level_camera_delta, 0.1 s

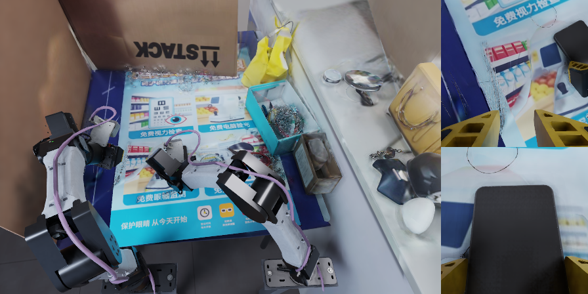R -142 820 477, -12 70 70, 98 -3 20, 76. L -317 677 431, 18 81 56, 96 -1 -29, 27. Camera 837, 1 83 56, 100 -1 0

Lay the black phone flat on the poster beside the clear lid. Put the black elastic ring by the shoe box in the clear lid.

R492509505501502501459 L500490500501502499501
